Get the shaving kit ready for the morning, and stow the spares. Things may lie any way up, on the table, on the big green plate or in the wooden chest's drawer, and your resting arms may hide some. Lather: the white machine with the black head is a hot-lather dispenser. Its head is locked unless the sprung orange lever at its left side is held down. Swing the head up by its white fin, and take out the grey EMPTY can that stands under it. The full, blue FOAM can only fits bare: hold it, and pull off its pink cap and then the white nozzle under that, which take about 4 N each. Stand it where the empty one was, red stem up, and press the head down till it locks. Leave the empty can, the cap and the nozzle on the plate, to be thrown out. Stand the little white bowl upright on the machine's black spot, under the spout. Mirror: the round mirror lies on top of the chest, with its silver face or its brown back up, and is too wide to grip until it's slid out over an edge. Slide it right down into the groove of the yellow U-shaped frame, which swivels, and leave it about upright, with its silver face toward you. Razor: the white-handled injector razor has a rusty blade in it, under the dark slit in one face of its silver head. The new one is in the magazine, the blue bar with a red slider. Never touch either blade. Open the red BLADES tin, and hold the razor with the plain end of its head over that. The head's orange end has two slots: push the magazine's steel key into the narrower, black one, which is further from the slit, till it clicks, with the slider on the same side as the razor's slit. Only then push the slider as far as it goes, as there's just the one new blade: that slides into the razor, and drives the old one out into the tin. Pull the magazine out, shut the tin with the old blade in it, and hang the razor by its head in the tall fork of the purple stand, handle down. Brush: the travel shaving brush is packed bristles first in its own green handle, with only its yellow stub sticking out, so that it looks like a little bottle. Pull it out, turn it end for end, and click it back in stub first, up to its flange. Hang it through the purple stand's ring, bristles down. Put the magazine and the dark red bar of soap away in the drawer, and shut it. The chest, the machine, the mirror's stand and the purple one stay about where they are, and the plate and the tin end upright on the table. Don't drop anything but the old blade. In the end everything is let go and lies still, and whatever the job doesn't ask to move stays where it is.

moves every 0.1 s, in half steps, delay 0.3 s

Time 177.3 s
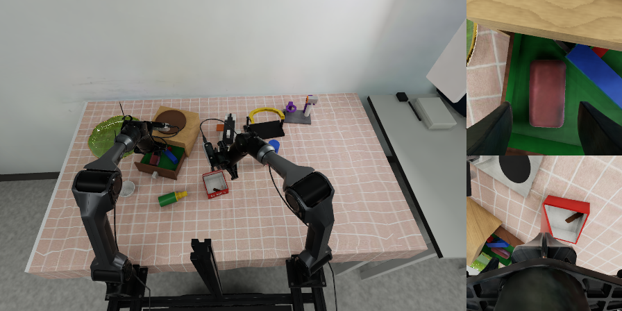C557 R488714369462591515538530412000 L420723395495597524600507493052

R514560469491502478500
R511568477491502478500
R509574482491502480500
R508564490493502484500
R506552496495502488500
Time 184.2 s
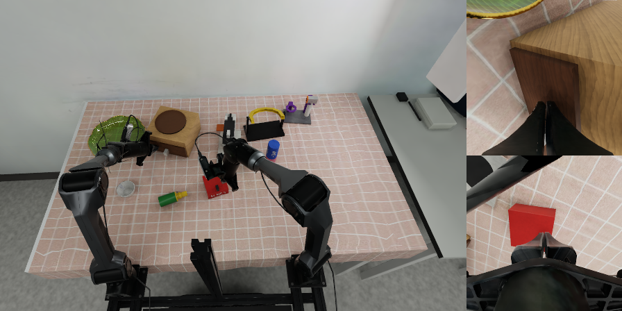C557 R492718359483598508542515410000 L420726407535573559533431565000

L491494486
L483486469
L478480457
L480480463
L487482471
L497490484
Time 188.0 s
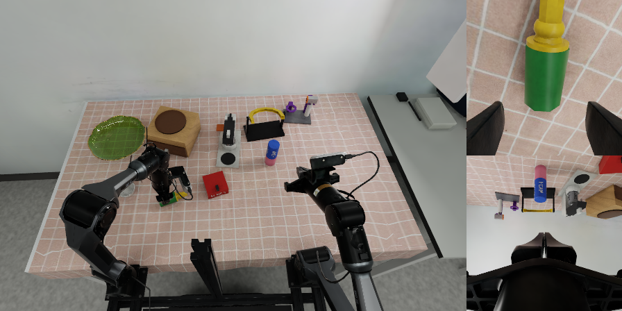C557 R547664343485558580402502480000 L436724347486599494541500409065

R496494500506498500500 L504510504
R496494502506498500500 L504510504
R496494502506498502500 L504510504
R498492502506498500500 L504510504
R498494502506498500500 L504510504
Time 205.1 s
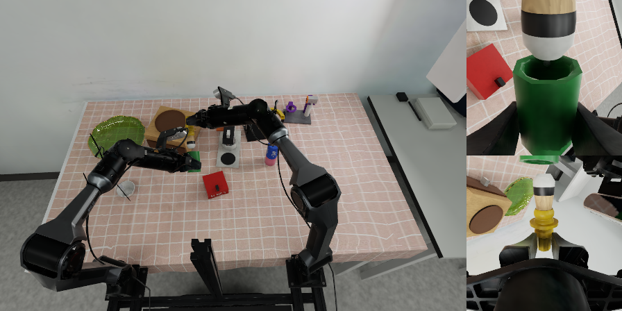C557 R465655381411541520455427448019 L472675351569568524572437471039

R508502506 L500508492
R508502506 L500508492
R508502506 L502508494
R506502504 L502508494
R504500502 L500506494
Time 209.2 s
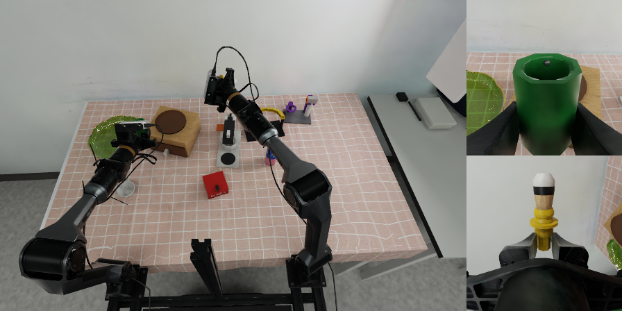C557 R483650421455517588483595473019 L424676389507537593600493495039

R401460435600458421500 L639532441512596493490
R390480415600452421500 L609538431496578490490
R385496398600448421500 L579536436490558492490
R388524382598442423500 L542524460492532494490
R392544373594438424500 L519516479494516496490
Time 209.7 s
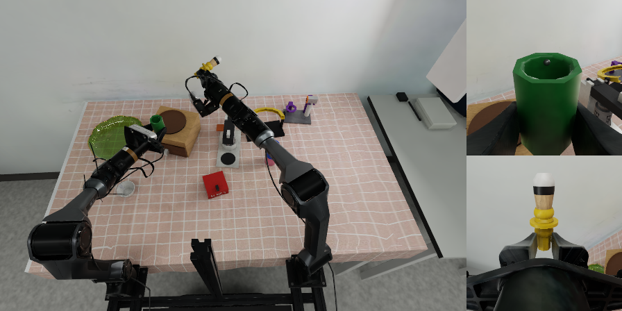C557 R471640416439494579530591530019 L442674387551516585586499448039

R406564369585438430500 L506512492496506498490
R420578372579440434500 L504510496496504498490
R445570397558452451500 L504510496
R464558422540462466500 L504510496
R480538455519478481500 L502508498
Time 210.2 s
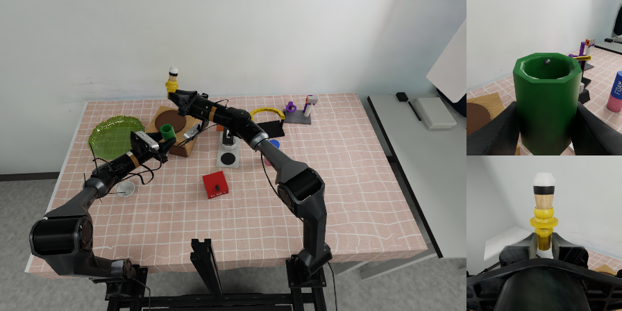C557 R451644395409494542538529588019 L449677381566516573575496434039

R487524475508488490500 L502508498
R491514486502494496500 L504508498
R493510488 L504506496
R493510488 L504506496
R493510488 L504506498
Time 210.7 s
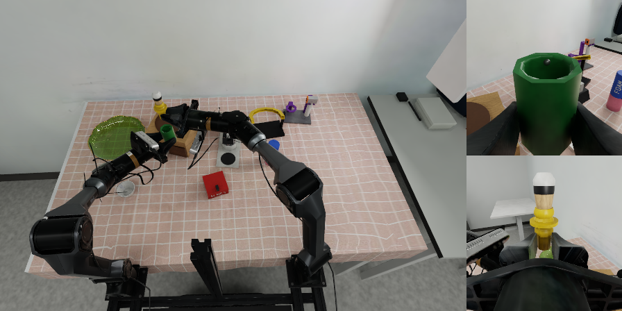C557 R446651384403505524524502597019 L449677381566516573575495434039

R493510488 L504506498
R493510488 L502506498
R493510488498494500500 L502506498
R492508490 L504506496
R494506492 L504506496
R496504494 L504506498
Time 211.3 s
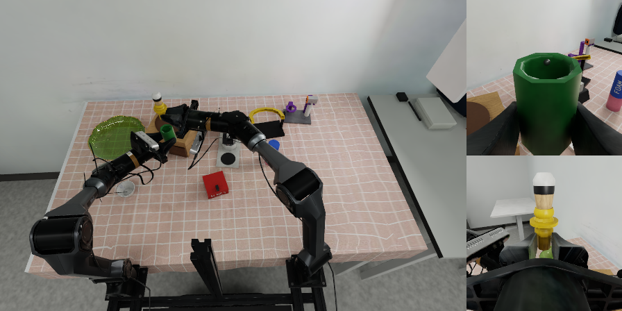C557 R446651384403505523523501597019 L449677381566517573575495434039

R498502496 L504506498
L504506498
L504506498
L502506498
L502506498
L502506498
L502504498
L502504498
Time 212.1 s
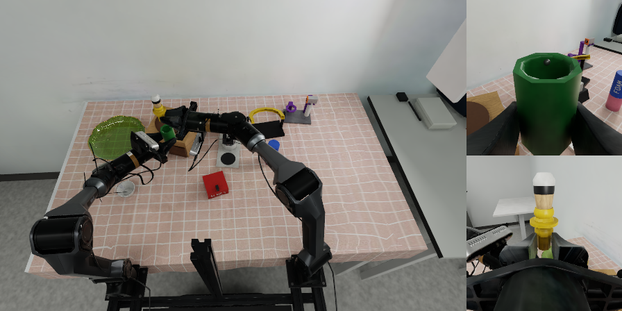C557 R445652383402505522522502598019 L449677381566517573574495433039

L502504498
L502504498
L502504498
L502504498
hold
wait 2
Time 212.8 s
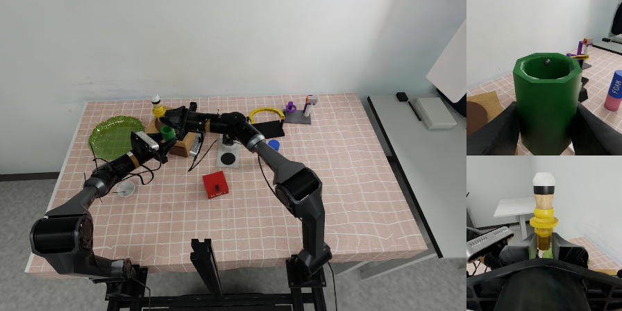C557 R445652383402505521521502598019 L449678380567517572574494433039

R500502500
R500504502
R500508502
R502514502500500498500
R502522502
R502526502500500496500
R502526504
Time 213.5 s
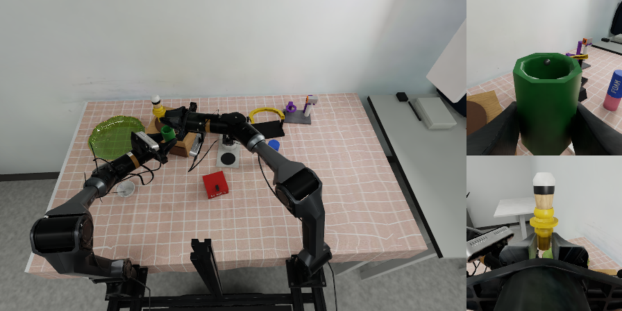C557 R445653383402505521521502598019 L449678380567517572574494433039

R504526506502500496500
R504524504
R504524506
R506518506
R506514506
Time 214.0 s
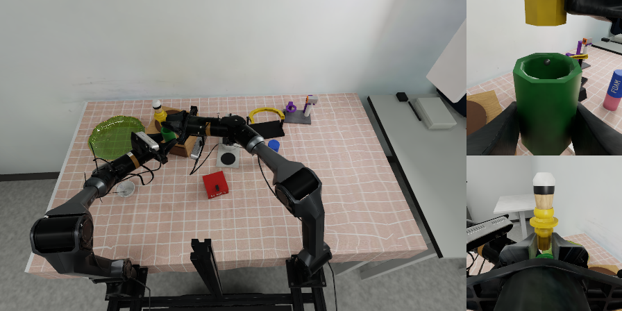C557 R445658382402507521521501598019 L449678380567517572574494433039

R506506506
R504504506
R504502508
R504502508
R506502508
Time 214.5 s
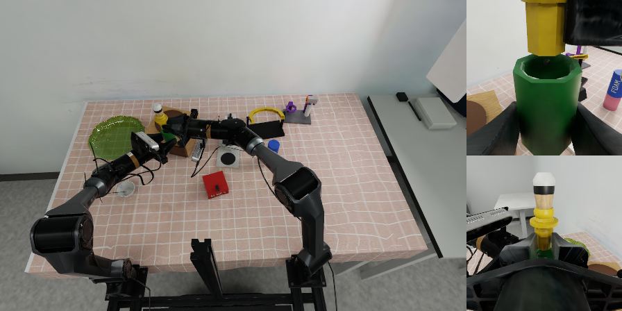C557 R445660382402507520520500598019 L449678380567517572574494433039

R506500506
R506500506
R506500506
R506500506
R506500506
R506498506
R504500506
R502500504
hold
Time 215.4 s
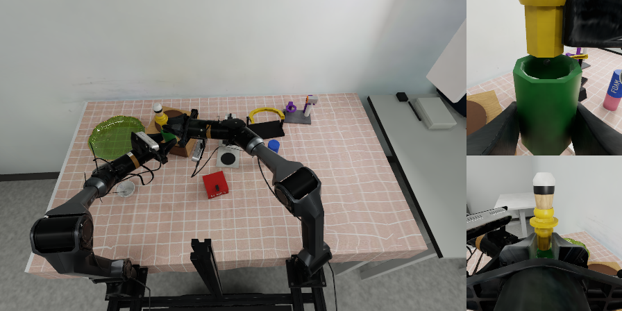C557 R446661382402508520521501598019 L449678380567517572574494433039

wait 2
R502502502
R502508500502500498500
R504514500
R504520498
R504522498
R504516500500498500500
R502512500
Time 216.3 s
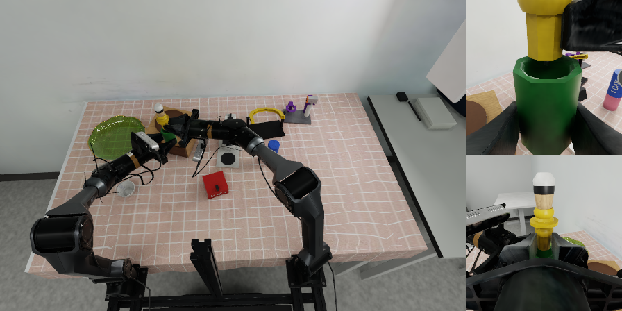C557 R446662383403508521521500598019 L449678380567517572574494433039

R502508500
R500506500
R500506500
R500506500
R500506500
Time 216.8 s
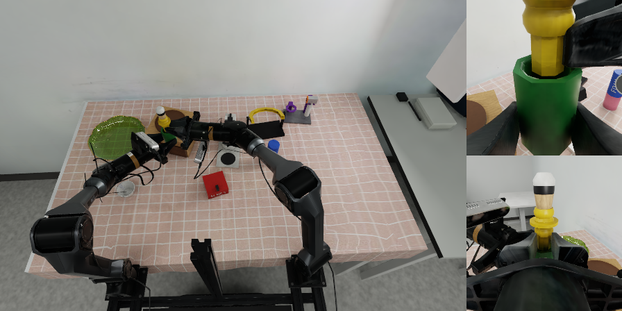C557 R447664383402508520520500598019 L449678380567517572574494433039

R500506500
R500504500
R500504500
hold
R500504500
R500504500
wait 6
R500502500500500500537
R500502500500500500537
R500502500500500500524
R500498498502500500505
R500494498
R498492498
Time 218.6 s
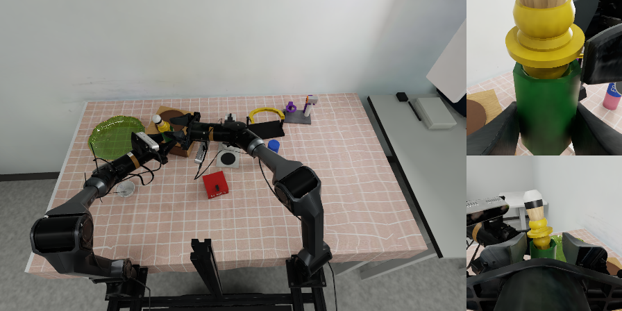C557 R447665383402508520520500598052 L449678380567517572574494433039

R498490498
R498490498
R498490498
R498490498
R498490498
R498488500
R496486500
R492476500500500504500
R488470501
R486468503500500504500
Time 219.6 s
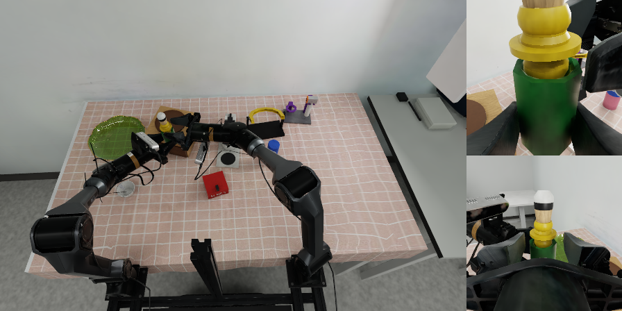C557 R447666383402508520520500598055 L449678380567517572574494433039

R484470505498500504500
R488482505
R490490506
R494498506
R496502506
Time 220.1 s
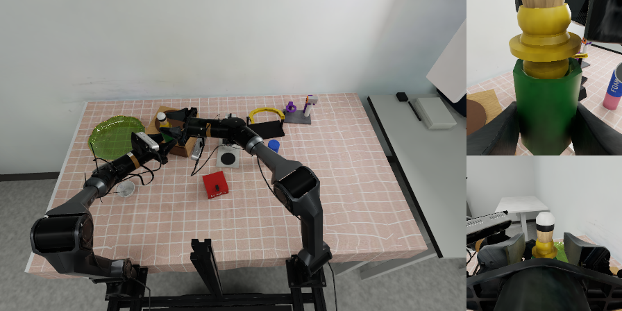C557 R445659383402504519519500598055 L449678380567517572574494433039

R498504504
R498504504
R498504504
R498502504
hold
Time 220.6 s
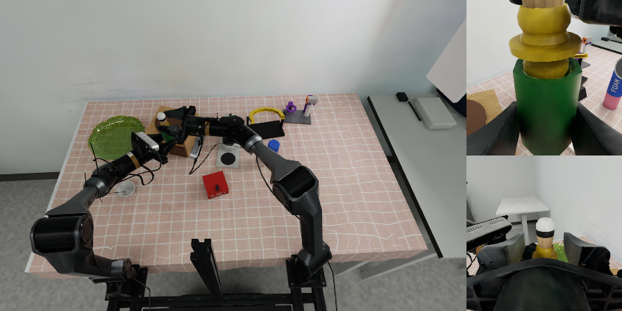C557 R444658383402504519519501598055 L449678380567517572574494433039

hold
hold
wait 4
R500500500
R498500498
hold
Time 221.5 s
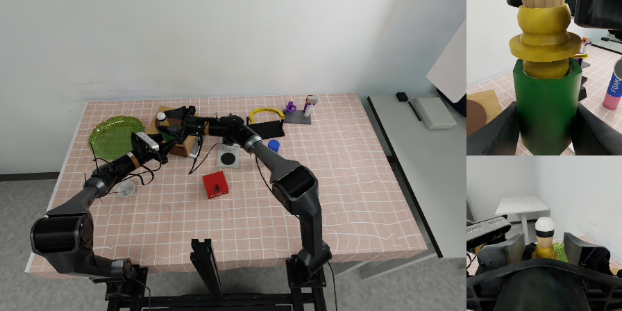C557 R444658383402505519519501598055 L449678380567517572574494433039

R498500498500500500474
R500500500500500500474
R500500500500500500486
hold
hold
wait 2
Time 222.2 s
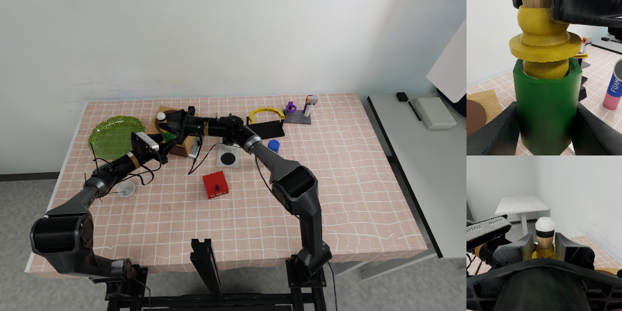C557 R443658383402505519519501598029 L449678380567517572574494433039

R502504500
R502508500
R502518500
R502528500
R502536500
R502538500 L500498500
R500540500498498498500 L500492500
R500546500496498496500 L500486500504500498490
R500556502494498494500 L502478500506500496490
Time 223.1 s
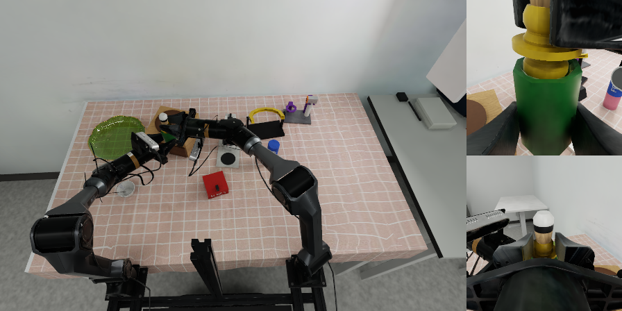C557 R444661384402505520520500598029 L449678380567517572574494433039

R500562502492498492500 L504470500508502496490
R500560502492500490500 L504464498510502496490
R500568504493500488500 L504456498512502495490
R500578504491500486500 L504450498512502493490
R500588506491500486500 L504444498514502493490
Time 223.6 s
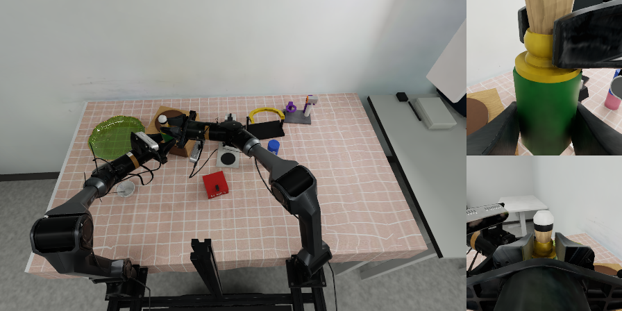C557 R443663384402505520520501598029 L448679381566517573574493434039

R502590506491500484500 L506442498514502493490
R502592506491500484500 L506442498516502491490
R502590506491500484500 L506442496516504491490
R502590504491500484500 L506442496516504491490
R502588504491500484500 L508444496514504491490
R502584504491500484500 L508446496512504493490
R502574502493498486500 L508458496510504492490
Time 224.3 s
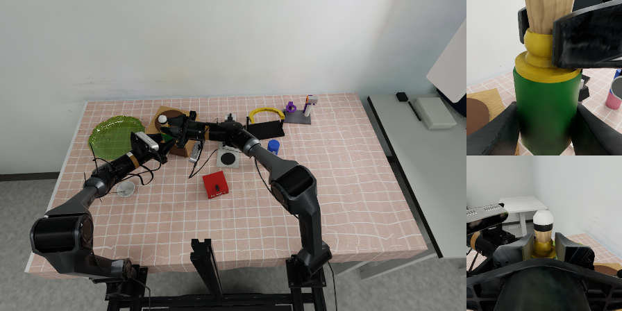C557 R443664384402504520520501598029 L448679381566517573575494434039

R502564502493498488500 L506468496508502494490
R502554502494498490500 L506478496506502496490
R502542502496500492500 L504488498502502498490
R502532500496498492500 L504492498
R502522500498498494500 L502498498500502500490
R502512500498498496500 L502496498
R502502498500500498500 L502496498
R502498498 L502494498
R502494500502500500500 L502494500
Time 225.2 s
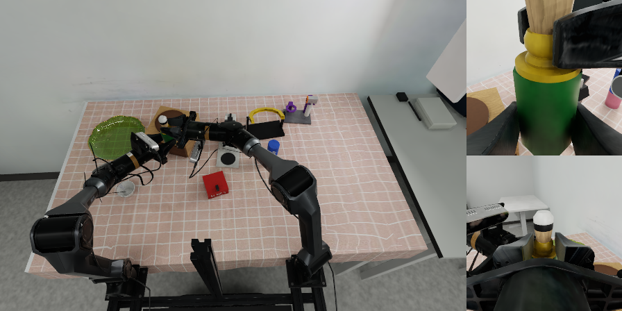C557 R443664383402505520520502598029 L448679380566518573574494433039

R502494498 L502494498
R502496498 L504494498
L504496498
L502496498
L502496498
L502496498
L502496498
L502496498
L502496498
L502496498
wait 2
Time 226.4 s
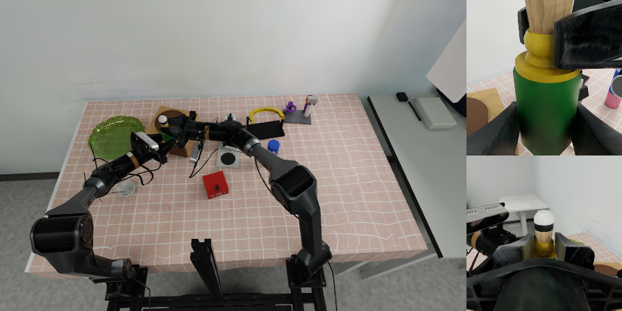C557 R443664383402505520520501598029 L448679380567518572574494433039

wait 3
R500502502498500500526
R500502502498500500526
R500500500500500500514
hold
hold
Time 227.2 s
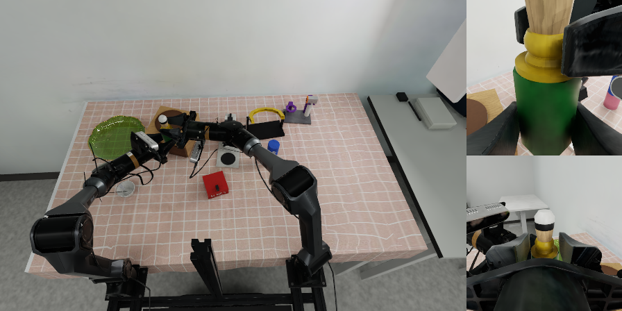C557 R444664383402505520520501598047 L449678380567517572574493433039

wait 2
R502498502
R504498502
R516498499
R528498497
R546492496498500502500 L498506506498496500490
R556484495498502504500 L494508510496492500490
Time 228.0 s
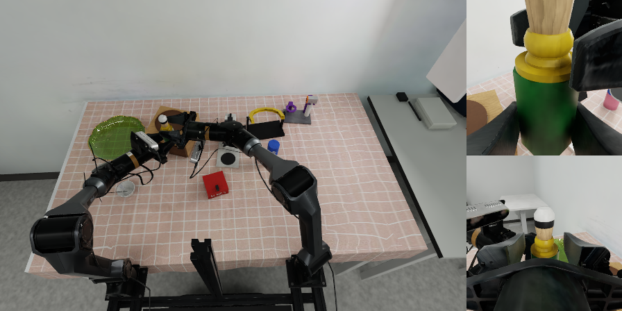C557 R444664383402506520520501598055 L449678380567517572574494433039

R564468503490510510500 L475524529488474501490
R565456513483518513500 L458538546480456501490
R576434534469534525500 L431570551462434502490
R586420550456546532500 L414596544448422503490
R607412559444558541500 L407624510432418505490
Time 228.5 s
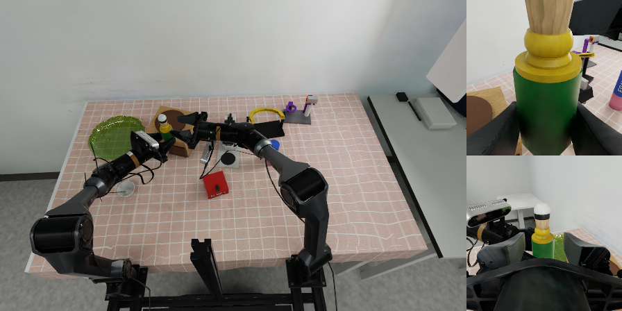C557 R454663383403506524524504597055 L447679383562520576578492438039

R623408562438562549500 L411638478424418502490
R642416551431564559500 L437644443414424500490
R652424541429564567500 L460644422410432498490
R663442524426562575500 L507636404402444493490
R668456512428560583500 L543626396400456489490
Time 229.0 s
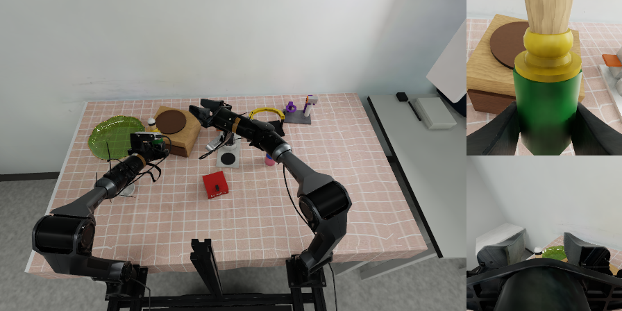C557 R474646392417497556550541577055 L432699387517554583598482491039

R669476492428558589500 L573602389404468487490
R667490476429556595500 L588582388410476488490
R658510458431554599500 L589558390420486488490
R649522443433552603500 L585544394428492491490
R632542426435550605500 L575528403438496491490
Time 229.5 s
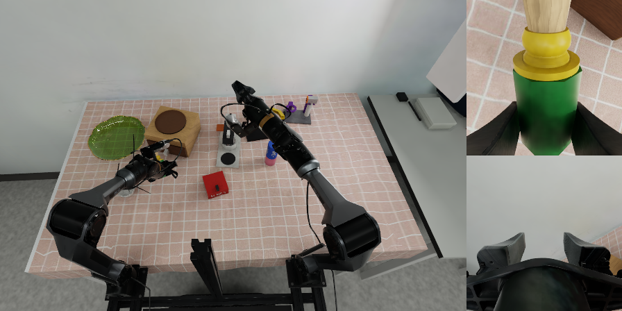C557 R507636394452498588537590522055 L436722370499593537592486538039

R620554416437550607500 L566520411446500493490
R601568403439550609500 L550512428458502496490
R585578394441548611500 L535508444468502496490
R564588383443546611500 L518508463478502499490
R546594376443544609500 L507508476486502501490
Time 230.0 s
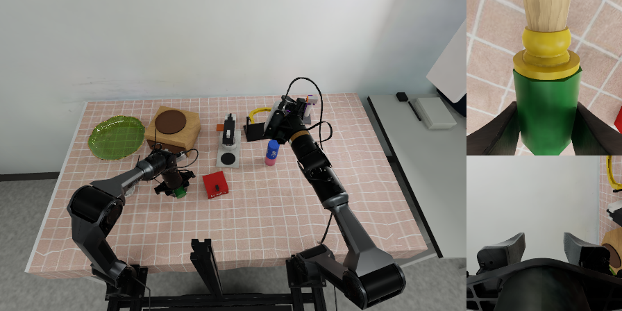C557 R536641379484519597468592477055 L452728353505600497588497547039

R524594377445540601500 L501508484490504504490
R508588382448536592500 L501508486492504504490
R496566412461528570500 L499508486492504504490
R493548438472520551500 L499508486492504504490
R495524470487512527500 L499508486492504504490
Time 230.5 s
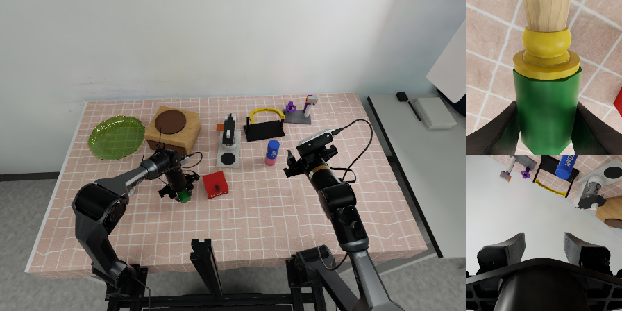C557 R547657354490547587410532472055 L456728350508599489588499548039

R497512488493504514500 L499508486492504504490
R498502498498502506500 L499508486492504504490
L497508486492504504490
R498498502 L497506488494502502490
R500496504 L498506490
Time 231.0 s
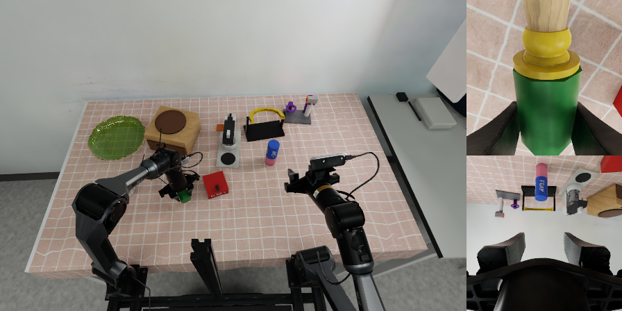C557 R547664343485556581402503480055 L456728350507599489588499548039

R500496504 L498506490
R500496504 L498506490
R500496504 L498506490
R500496504 L498506490
R500496502 L498504492
R500496502 L498504492
R500496504 L498504492
R500496504 L498504494
R500496504 L498504494
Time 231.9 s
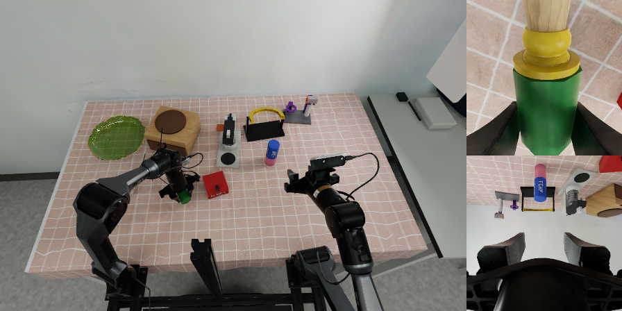C557 R547664342485557581402502480055 L456728349507599487588500547039

R500496504 L498502496
R498496502 L498502496
R498496502 L498502496
R500496504
R500496504
R500496504
R500496504
R500496502
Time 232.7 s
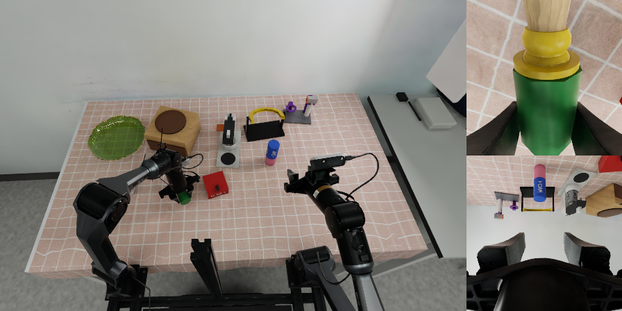C557 R546664342484557581402501480055 L456728348507599486588501547039

R500496504
R500496504
R498496502
R498496502
R498496504 L500502500
R500496504 L500506500
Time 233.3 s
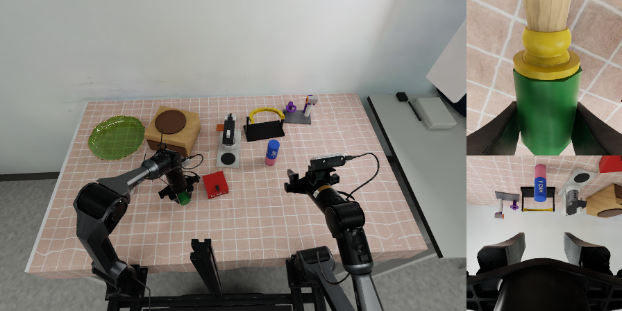C557 R547664342485557581402502480055 L456729348506599486588501547039

R502496504 L500516500
R500496504 L500524500
R500496504 L502528502502500502490
R500496502 L504530506
R498496502 L504524508
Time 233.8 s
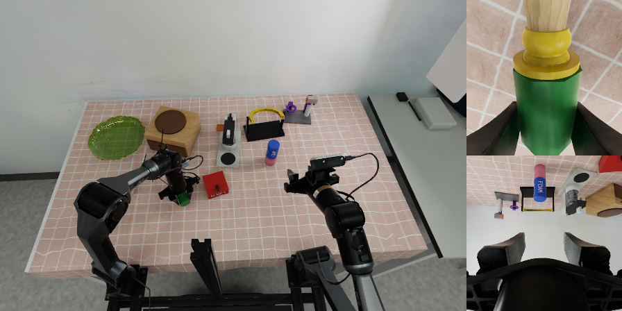C557 R547664342485557581402502480055 L455730347506599484588503547039

R498496504 L502520508
R498496504 L502512508
R500496504 L502508508
R500496504 L502504508
R498496502 L502502508
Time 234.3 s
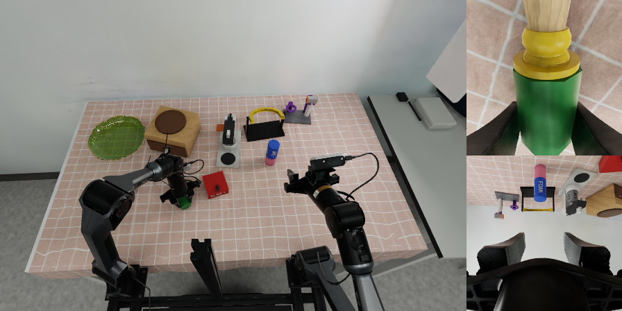C557 R547664342484557581402502480055 L455735346505598483588504547039

R496498506500496496500 L502502508504500498515
R496498510500494492500 L502502508504500498515
R481502525499478476510 L502496506504500500510
R468508541498464458510 L500494506
R443518557499442436505 L498476508
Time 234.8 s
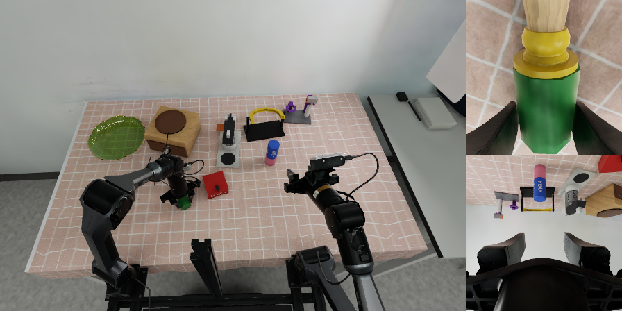C557 R546664342484557581402502479055 L455736347505599484588503547047

R427524569502426422500 L497460512
R408532572506414414500 L493432516510504496500
R397538569508408412500 L487410517516508495500
R385546561510404412500 L477384519532520492500
R377552552514404415500 L467368518547532488500
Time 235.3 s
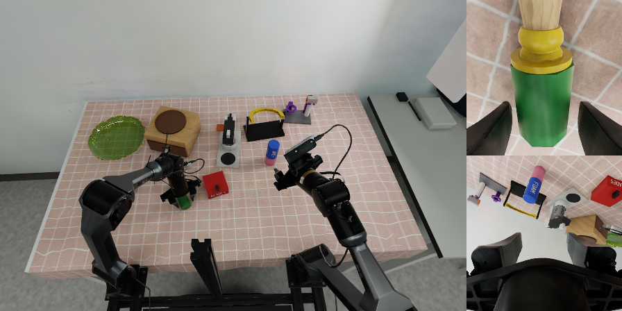C557 R537669350480566572422533447064 L456733347505599484589502546052

R370562540516400419500 L455350510563542489500
R366568530518400421500 L448344499572548491500
R361572515520396425500 L441346485580548498500
R358576505520396427500 L439348479584548502500
R358584491521394431500 L434356467588544510500
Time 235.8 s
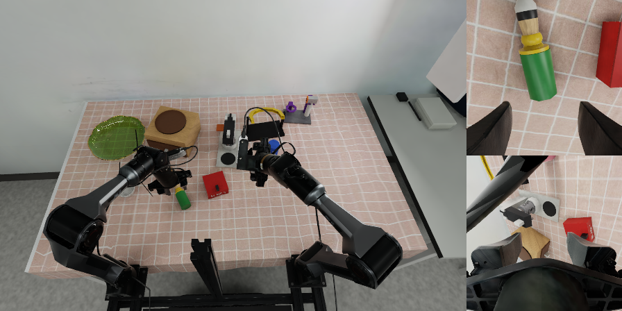C557 R513683360478578559502561421064 L452708348513599509595485527052

R359590481521394433500 L432362459589540514500
R363594467523396437500 L434380453585534518500
R368594458523398439500 L438392449579528522500
R382592450523404447500 L454420460561520519500
R394588447520410451500 L465442472547512514500
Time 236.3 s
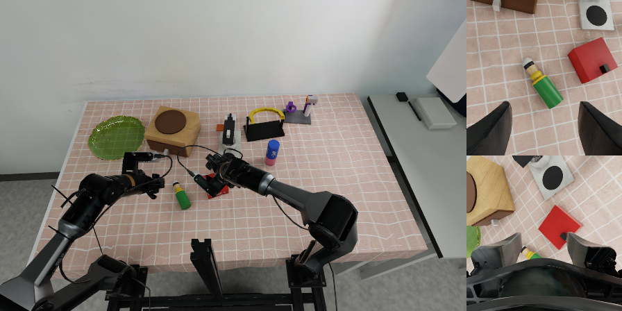C557 R486701359477583550579546460064 L440679340523580556597483484052

R412578448518422459500 L479466489528506507500
R426570450516432465500 L490480498516502503500
R444554461513448475500 L498486502508500500500
R456542468511458481500 L500488502506500498500
R469528480509472488500 L500488504506498498500
